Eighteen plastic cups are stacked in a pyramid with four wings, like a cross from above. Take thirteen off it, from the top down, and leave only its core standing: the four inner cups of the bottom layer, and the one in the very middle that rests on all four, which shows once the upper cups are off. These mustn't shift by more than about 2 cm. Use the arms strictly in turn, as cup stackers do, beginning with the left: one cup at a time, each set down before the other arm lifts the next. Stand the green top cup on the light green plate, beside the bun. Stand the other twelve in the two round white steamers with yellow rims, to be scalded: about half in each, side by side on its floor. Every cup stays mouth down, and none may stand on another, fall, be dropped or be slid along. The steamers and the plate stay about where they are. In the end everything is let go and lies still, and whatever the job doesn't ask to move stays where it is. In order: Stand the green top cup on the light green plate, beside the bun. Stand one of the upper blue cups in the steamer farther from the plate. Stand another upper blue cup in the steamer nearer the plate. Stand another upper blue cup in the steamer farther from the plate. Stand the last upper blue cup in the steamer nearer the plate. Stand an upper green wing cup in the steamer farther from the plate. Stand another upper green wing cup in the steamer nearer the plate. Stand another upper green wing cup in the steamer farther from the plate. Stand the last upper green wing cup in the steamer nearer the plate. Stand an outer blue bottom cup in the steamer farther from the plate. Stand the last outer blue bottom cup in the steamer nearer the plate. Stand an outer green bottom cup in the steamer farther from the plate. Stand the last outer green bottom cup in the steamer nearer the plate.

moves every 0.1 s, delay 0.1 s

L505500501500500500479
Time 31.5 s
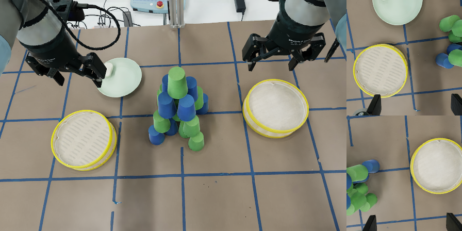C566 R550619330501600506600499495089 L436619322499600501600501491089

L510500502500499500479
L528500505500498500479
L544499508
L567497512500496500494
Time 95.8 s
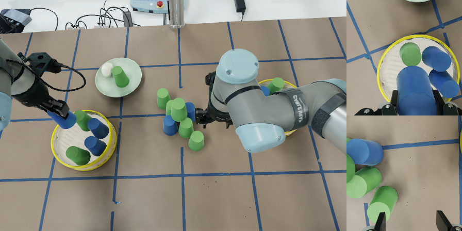C566 R521675314500600500600500498068 L400657320500600500595500468047

R462519489500496500500 L472519504
R476512493 L484514501
R486507496 L491509500
R493505498 L496506500
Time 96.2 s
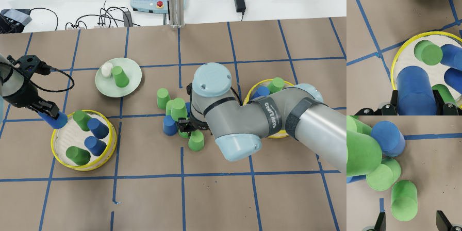C566 R511680311500600500600500502068 L392661321500600500595500468047

R497503499 L498504500
R499502499 L499503500
R499502500
hold
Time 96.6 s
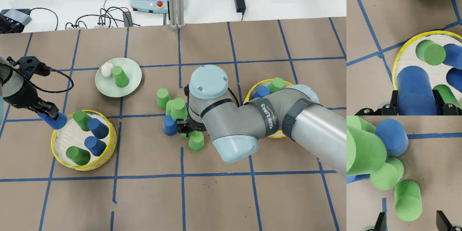C566 R510680310500600500600500502068 L391662321500600500595500468047

hold
hold
hold
hold
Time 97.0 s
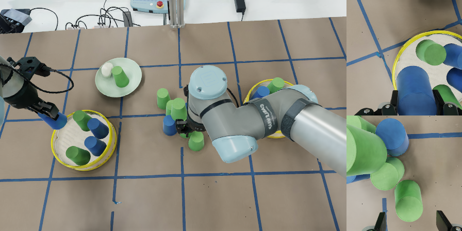C566 R509681310500600500600500502068 L391662321500600500595500468047

hold
R500504500 L500507499
R500508500 L500515499
R499516499 L500531498
R499524499 L500545498
R499529499 L500554498
R500532499 L500559499
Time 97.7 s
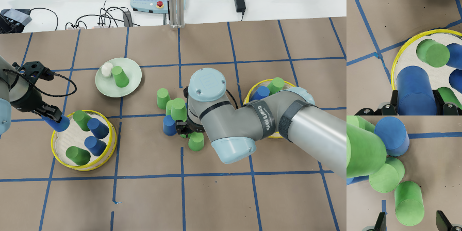C566 R509684310500600500600500502068 L391668321500600500595500468047

R500529499 L500555499
R500526499 L500549499
R500520499 L500537499
R500514499 L500526500
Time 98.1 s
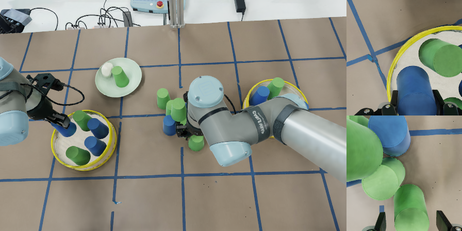C566 R509691310500600500600500502068 L391681321500600500595500468047

R500509499 L500516500
R501505499 L500509500
R501503499 L500505500
R501502499 L500503500
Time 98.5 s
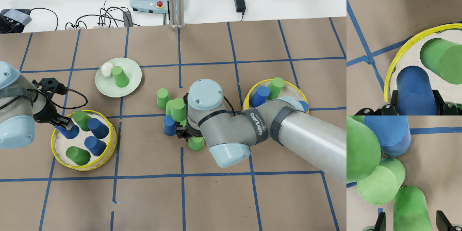C566 R509693310500600500600500502068 L391686321500600500595500468047

hold
hold
hold
hold
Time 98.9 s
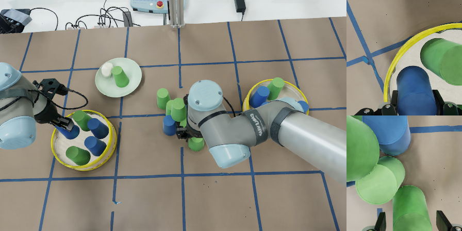C566 R509694310500600500600500502068 L391687321500600500595500468047

hold
R500499500500500500460 L500499500500500499521
R499499500500500500460 L500499500500500499521
R499499500500500500460 L500499500500500499521
L500498500500500500521
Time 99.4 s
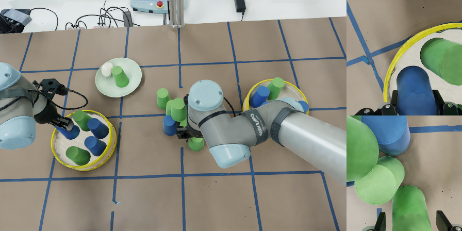C566 R509694310500600500600500502061 L391687320500600499595500468049

R499498500500500500460 L500498501501500500516
R499498500500500500460 L499498501
R499494500500500500460 L500494501
R500489501500500500460 L500489500
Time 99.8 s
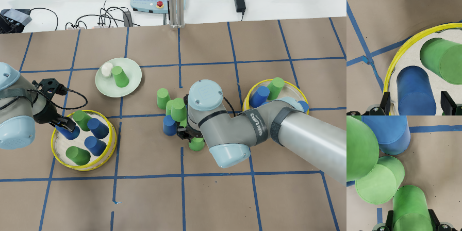C566 R509694310500600500600500502047 L391687321501600500595499468068

R506474503 L501472500
R513460506 L501455500
R531448514500498500490 L510434504500499500500
R548440522 L519418507499497500500
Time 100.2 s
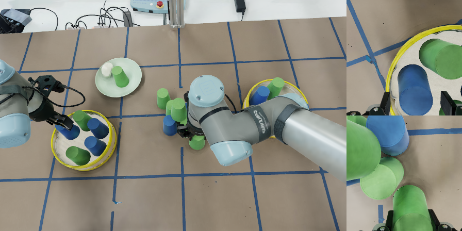C566 R510688311500600500600500502047 L391681321501600500595500468067

R566439530500495500490 L544422516499495500500
R578440535500494500490 L565430523500494500500
R587445539500492500490 L586455530500492500500
R593449541500490500490 L599477535500491500500
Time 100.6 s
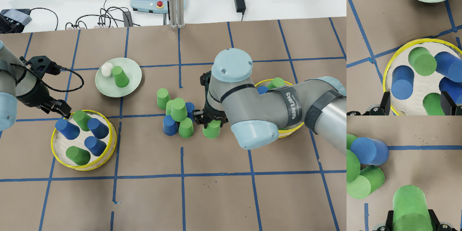C566 R527672318500600500600500506047 L402661325501600500596500472067

R597455543500489500490 L607499538500489500500
R600459544500488500490 L610515540499488500500
R602464545500487500490 L611528540499487500500
R603468545500486500490 L610535540500487500500
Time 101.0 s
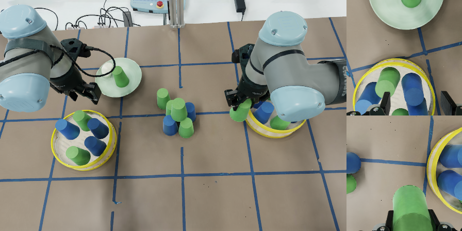C566 R547662328500600500599500514047 L424659334501600500598499480067

R603475545500486500490 L609541540500487500500
R604481545499487500490 L607545539500487500500
R599493543499488500490 L601545536500488500500
R594501541499489500490 L595545534500489500500
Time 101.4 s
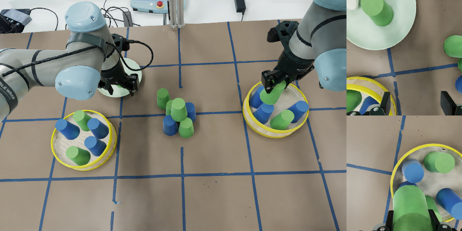C566 R571655339500600500597500526047 L450668344501600500600499491067

R579512534500490500490 L582540529500490500500
R566520528500492500490 L571535524500492500500
R547522520500494500490 L553527518500494500500
R533521514500496500490 L539520513499496501500
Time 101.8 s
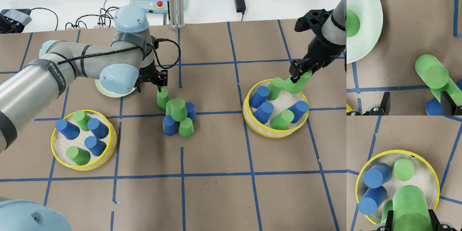C566 R592657348500600500594500534047 L472678352501600501600499500067

R520515509 L525513508
R511510505 L515509504
R506506503 L508506501
R504504501 L504504500
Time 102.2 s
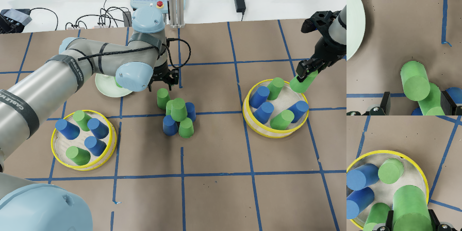C566 R597660350500600500593500536047 L477680354500600500600500502067

R502503501 L502503499
R502503501 L501503499
R501502500 L501503499
L501502499
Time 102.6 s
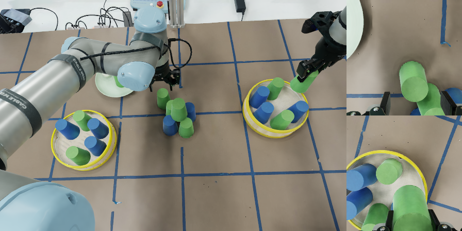C566 R597661350500600500593500536047 L478681354500600500600500502067

hold
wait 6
R500507500 L500504500
R500515500 L500508500
R500531500 L500516501
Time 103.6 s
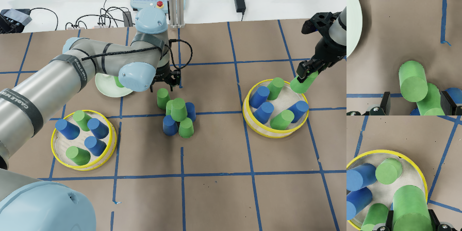C566 R597662350500600500593500536047 L478681354500600500600500502067

R501546500 L500525500
R501556500 L500530500
R501560500 L500532500
R500556500 L499530500
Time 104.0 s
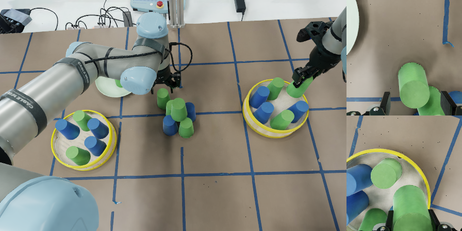C566 R597671350500600500593500536047 L478686354500600500600500502067

R500549500 L499526500
R500537500 L499520500
R500527500 L499515500
R500517500 L499510500
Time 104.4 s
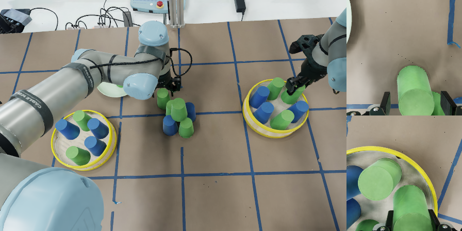C566 R597683350500600500593500536047 L478692354500600500600500502067

R501511501 L499506500
R501506501 L499504500
R501504501 L499503500
R500502501 L500502500
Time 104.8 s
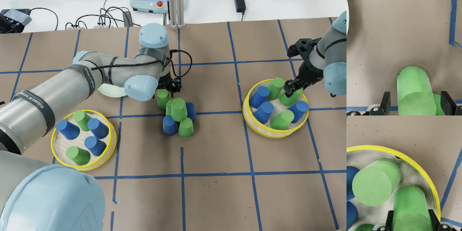C566 R597686350500600500593500536047 L478694354500600500600500502067

hold
hold
hold
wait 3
R500499500500500500521 L500499500501500499460
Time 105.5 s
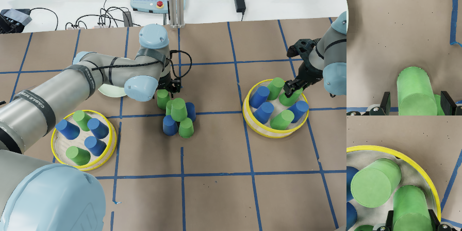C566 R598686350500600500593500536047 L478694354500600500600500502067

R500499500500500500521 L500499500501500500460
R500499500500500500521 L500499500501500500460
R500499500500500500521
R500499500500500500518 L500498500500500500460
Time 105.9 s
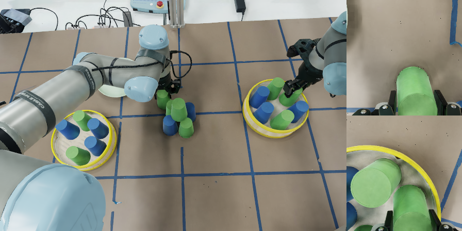C566 R598686350500600500593500536058 L478695354500600500600500502050

L500498500500500500460
R500497500 L500494500500500500460
R500496500 L499489499500500500460
R501488499 L493474496
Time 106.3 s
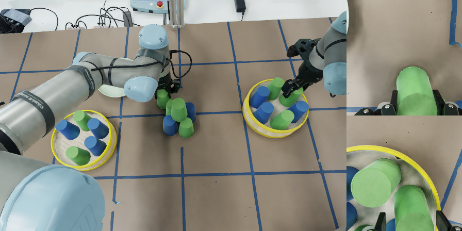C566 R598686350500600499593500536068 L478694354500600500600500502048

R501482499 L487459493
R503473496 L469447483500499500490
R505467493 L453440474500498500490
R507462489 L435440464499496500490
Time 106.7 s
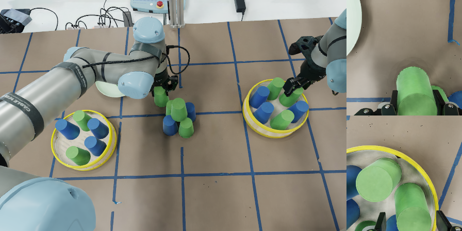C566 R598682350500600499593500536068 L475685352500600501600500502048

R509459486 L423441457499495500490
R510458483 L415446451499494500490
R512458481 L410451448500493500490
R513459479 L407456445500492500490
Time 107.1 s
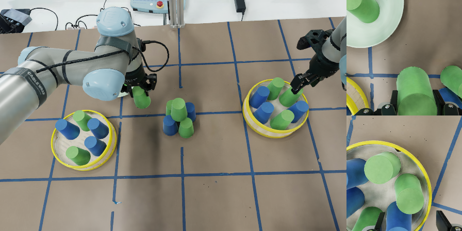C566 R600672346500600499593500536068 L455669341500600500600500507048

R514460478 L405461444500491500490
R514461477 L403466443500490500490
R515461476 L402470443499490500490
R515462475 L401477442499490499490
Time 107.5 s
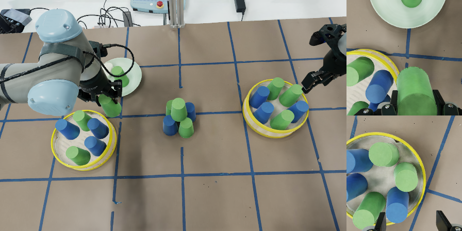C566 R603663342500600499593500536068 L434660330500600501599500514048

R516463474 L401483442499490499490
R516467474 L406493445500491499490
R516470474 L412501448500491500490
R514476476 L426512456500493500490
